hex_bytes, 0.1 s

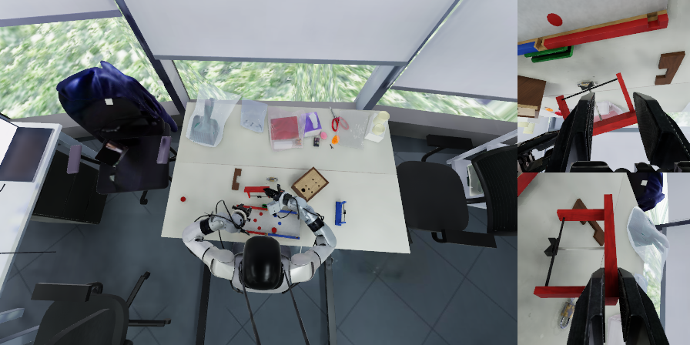R 45 983 246, -77 45 45, -20 -85 49, 10. L -45 1010 176, 25 80 55, -92 3 39, 33. Camera 1122, 1 95 32, 100 -1 0

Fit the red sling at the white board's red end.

8057F980680880880EFFF7EB7F47FA7A77CC8C39B2
